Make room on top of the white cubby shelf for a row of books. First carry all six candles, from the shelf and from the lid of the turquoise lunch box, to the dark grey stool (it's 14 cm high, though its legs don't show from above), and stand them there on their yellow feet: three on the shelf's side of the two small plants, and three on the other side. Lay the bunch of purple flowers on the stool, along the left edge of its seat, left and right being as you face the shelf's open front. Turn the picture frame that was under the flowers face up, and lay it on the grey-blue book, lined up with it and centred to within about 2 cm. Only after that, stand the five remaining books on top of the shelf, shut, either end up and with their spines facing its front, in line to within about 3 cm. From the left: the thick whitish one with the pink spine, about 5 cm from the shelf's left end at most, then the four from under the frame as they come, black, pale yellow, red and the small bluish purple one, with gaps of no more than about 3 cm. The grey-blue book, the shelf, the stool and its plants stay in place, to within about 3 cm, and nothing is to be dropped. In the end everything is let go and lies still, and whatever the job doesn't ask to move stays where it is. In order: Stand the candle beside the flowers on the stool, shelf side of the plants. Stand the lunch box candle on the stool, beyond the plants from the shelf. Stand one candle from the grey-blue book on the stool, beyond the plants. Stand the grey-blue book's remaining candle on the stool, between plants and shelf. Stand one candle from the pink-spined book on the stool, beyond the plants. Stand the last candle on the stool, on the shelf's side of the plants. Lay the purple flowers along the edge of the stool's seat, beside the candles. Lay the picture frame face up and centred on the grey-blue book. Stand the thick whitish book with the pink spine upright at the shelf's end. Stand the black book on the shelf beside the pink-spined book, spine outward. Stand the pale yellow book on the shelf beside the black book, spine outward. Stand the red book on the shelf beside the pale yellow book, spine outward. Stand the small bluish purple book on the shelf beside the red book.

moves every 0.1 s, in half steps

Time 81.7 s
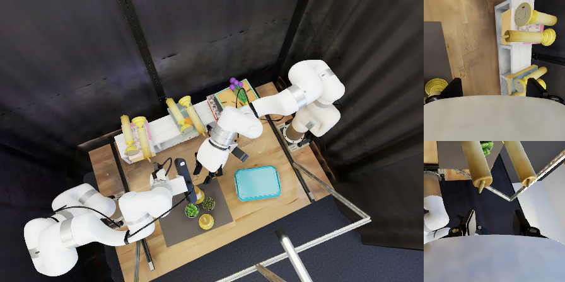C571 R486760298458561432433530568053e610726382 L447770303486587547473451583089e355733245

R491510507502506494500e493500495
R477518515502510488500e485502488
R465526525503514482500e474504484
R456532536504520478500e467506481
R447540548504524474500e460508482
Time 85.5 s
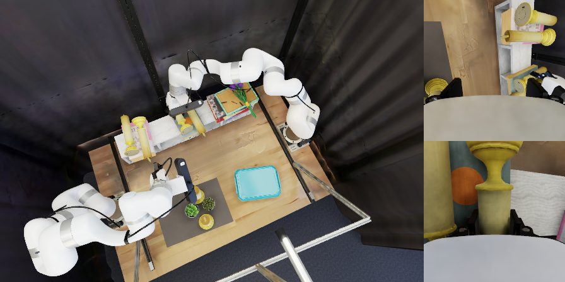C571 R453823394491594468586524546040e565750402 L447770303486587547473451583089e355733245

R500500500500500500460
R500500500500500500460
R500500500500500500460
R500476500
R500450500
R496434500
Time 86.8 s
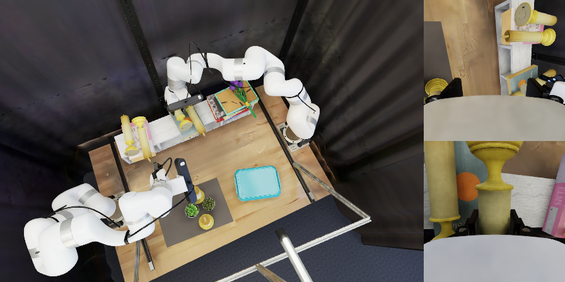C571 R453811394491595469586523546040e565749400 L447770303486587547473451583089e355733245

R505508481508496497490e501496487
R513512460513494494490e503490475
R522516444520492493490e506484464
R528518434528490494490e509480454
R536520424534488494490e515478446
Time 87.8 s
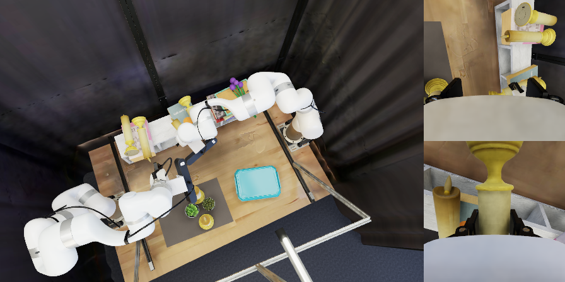C571 R469814359490595531574486565040e576739376 L447770303486587547473451583089e355733245

R552472404547472523490e561470448
R552464400542470529490e569470456
R555454397538468534490e573470466
R556448393532464538490e573472479
R560446388527462541490e573474490
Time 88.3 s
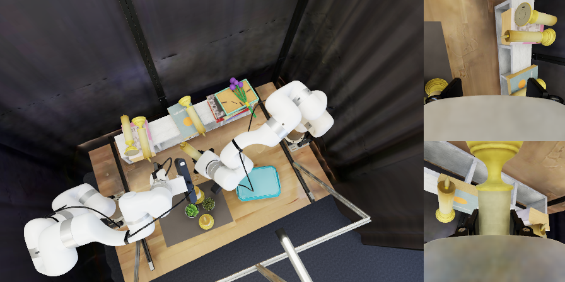C571 R481801331448567553559483579040e593732366 L447770303486587547473451583089e355733245

R568448385521460540490e569478499
R573450383515456540490e565480510
R580450387508456540490e559482521
R588456390503456536490e550484526
R590464395501454530490e542488529
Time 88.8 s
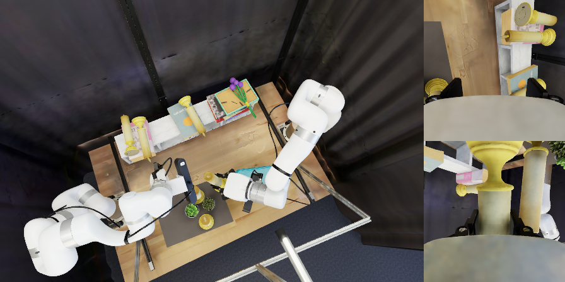C571 R499788302413538532531492595040e607728368 L447770303486587547473451583089e355733245

R591470404498456527490e533490530
R590476417497460525490e525492529
R588482427497464518490e520494527
R579490440497468514490e514496525
R565490454496474511490e507498522
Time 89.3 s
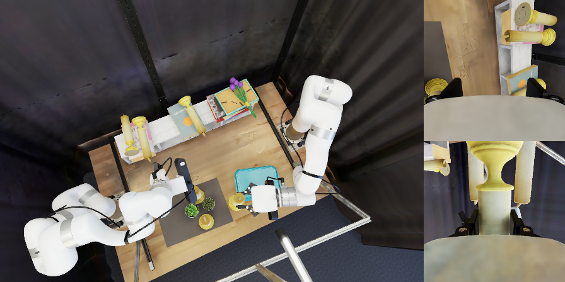C571 R522781279402517496495498600040e614726375 L447770303486587547473451583089e355733245

R546496471497482507490e502498516
R523498485499490504490e501500509
R506502500e500500504
hold
hold
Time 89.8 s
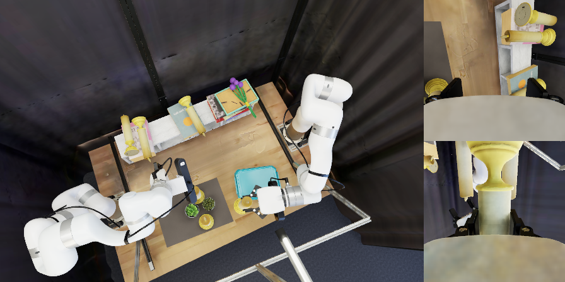C571 R528780275402514487486499599040e614726376 L447770303486587547473451583089e355733245

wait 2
R488512493e496502483
R458544475497502501490e486508443
R423584461e474520402
R406614461e462532387
R409612473e462538399
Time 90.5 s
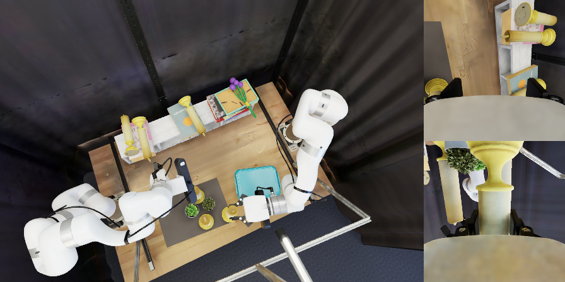C571 R513798267402513486486501599040e609730360 L447770303486587547473451583089e355733245

R439582487505502498490e472530433
R474534496e489514474
R492502499
hold
hold
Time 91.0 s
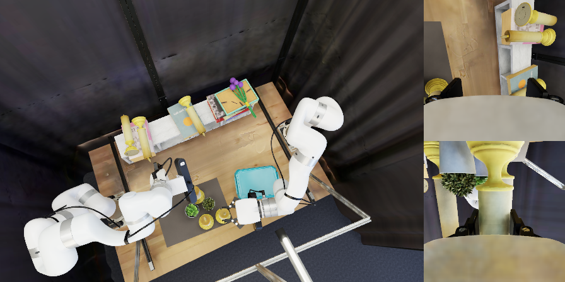C571 R508805266402514487487500599040e606733353 L447770303486587547473451583089e355733245

hold
R499504502
R499506502
R499508502
R499508502
R500508500
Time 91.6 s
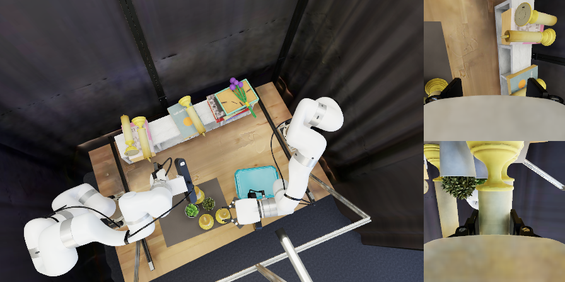C571 R507806266402514487487500599040e606734352 L447770303486587547473451583089e355733245

R500508500
R500508500
R500506500
R500506500
R500508500
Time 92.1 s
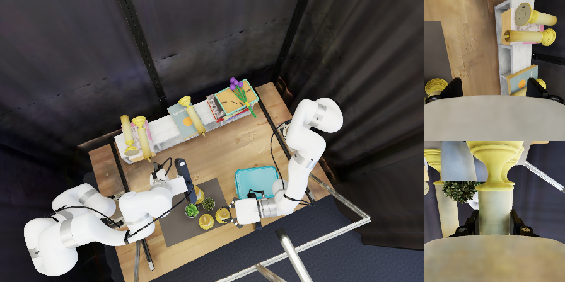C571 R507808266402514487487500599040e606734351 L447770303486587547473451583089e355733245

R500508500
R500508500
R500508500
R500510500
R500500500
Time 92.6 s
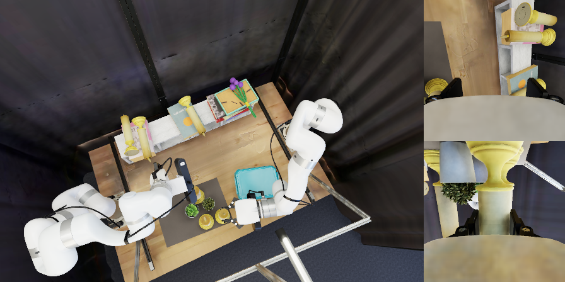C571 R507808265402514487487500599040e605734351 L447770303486587547473451583089e355733245

hold
hold
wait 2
R500502500500500500526
R500502500499500502526
R500502500500500500523
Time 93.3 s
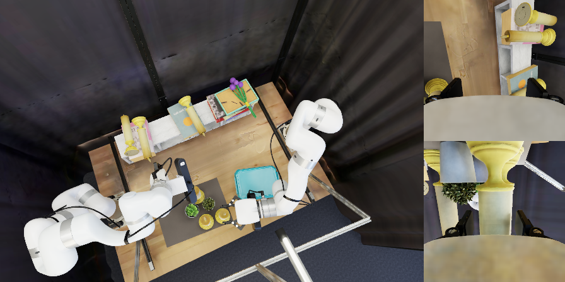C571 R507809266402514487487500599061e605734351 L447770303486587547473451583089e355733245

R500502500500500500507
hold
hold
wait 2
R525482503
R549462506
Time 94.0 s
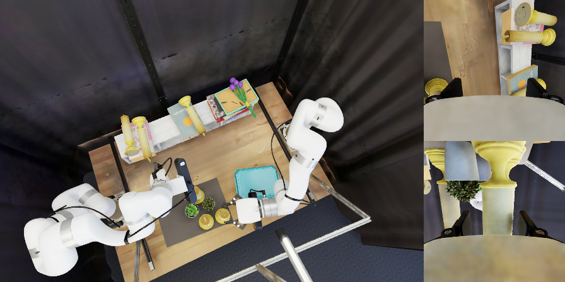C571 R508808267402514488488499599065e606734352 L447770303486587547473451583089e355733245

R571446504
R581440508
R585436507
R583436507
R573446505
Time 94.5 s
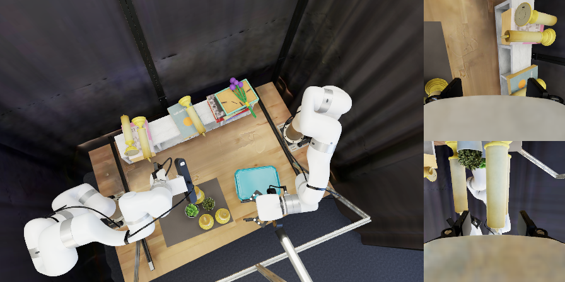C571 R528792269402514488488499599065e613728366 L447770303486587547473451583089e355733245

R563454503
R535474503
R511490500
hold
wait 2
R493502506501502498500e500500500
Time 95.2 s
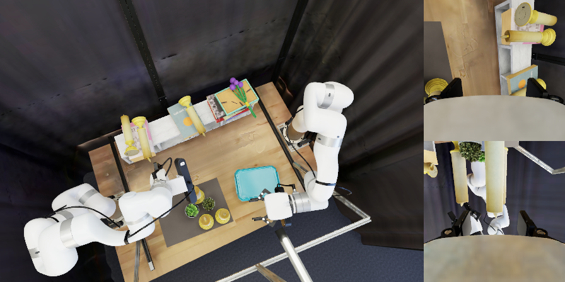C571 R536786270402514487487500599065e614727371 L447770303486587547473451583089e355733245

R472508523502510494500e496500499
R445514547504522489500e491502495
R421522572507532483500e488502493
R406526592506538479500e483502493
R396532614504544474500e479502494
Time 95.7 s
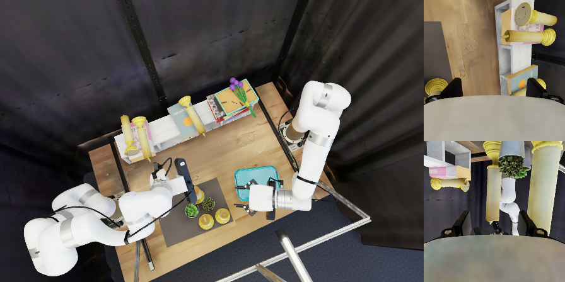C571 R521792285404527510509495599065e612727370 L447770303486587547473451583089e355733245

R396534629503548469500e474504496
R402538642500550466500e471504497
R411540648493550463500e467504502
R419538653487550461500e466504506
R430534653483548461500e464504510
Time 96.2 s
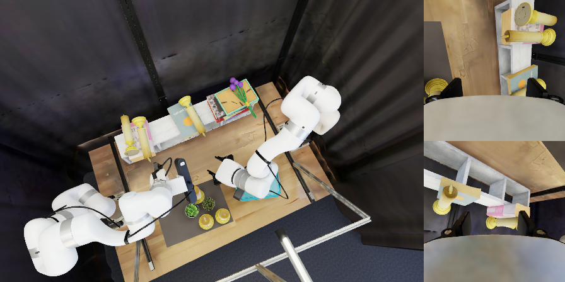C571 R496805328439562550553485584065e603728370 L447770303486587547473451583089e355733245

R440530648478546463500e463506513
R447526642474544468500e463506518
R452520634470540473500e464506520
R458514625466536478500e469506524
R459506617465534484500e472506528
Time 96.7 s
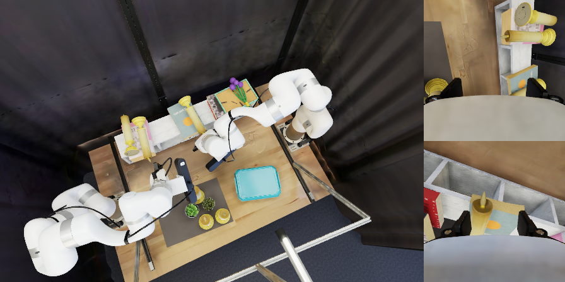C571 R485812363479588543576487564065e595729376 L447770303486587547473451583089e355733245

R462500610467530491500e474506529
R467496597470526495500e480504529
R474494584475522499500e484504526
R476492568480516501500e488504521
R485494550485512501500e492502516
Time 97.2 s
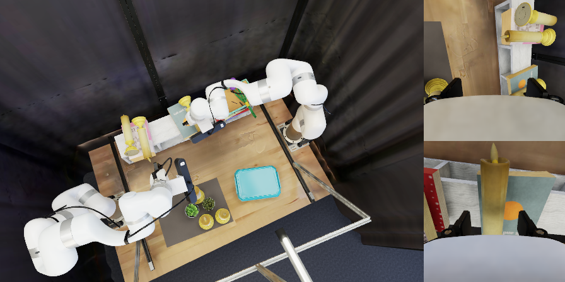C571 R478811385490597522587498549065e590731382 L447770303486587547473451583089e355733245

R490496531491506501500e495502509
R496498511e499500504
hold
hold
hold
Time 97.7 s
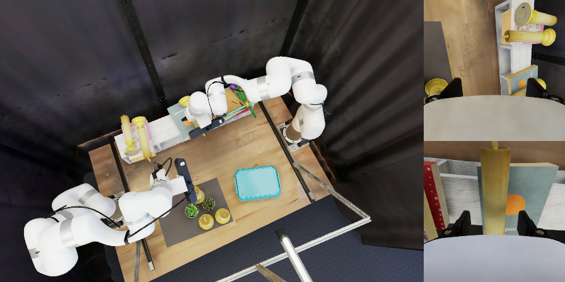C571 R477811388490597520588500548065e589731383 L447770303486587547473451583089e355733245

hold
R496526505e493502502
R491576512e480508503
R499592513e476510501
R510556508e487506499
R504512501
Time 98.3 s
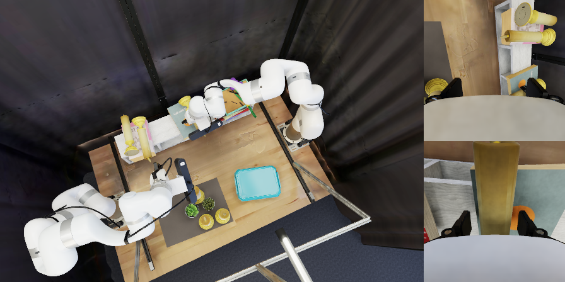C571 R476824390490597520588499548065e586732383 L447770303486587547473451583089e355733245

hold
hold
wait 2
R501500498500500500460
R501500498500500500460
R500500500500500500460
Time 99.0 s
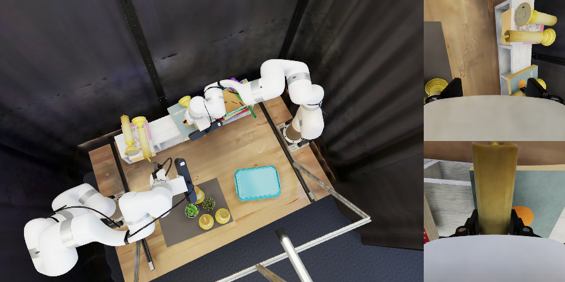C571 R476824389490597520588500548040e586732383 L447770303486587547473451583089e355733245

R500500500500500500461
R500500500500500500461
R500500500500500500461
R503470493498502499490
R505440487494502498490
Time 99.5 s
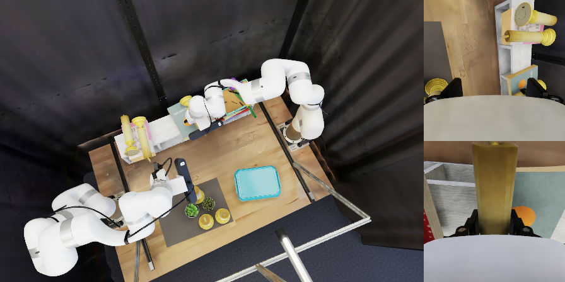C571 R477821389492598519588498547040e586732383 L447770303486587547473451583089e355733245

R506426457483500493490
R515432433475502488490
R516438425473504487490
R516442425472504485490
R516444427472502485490
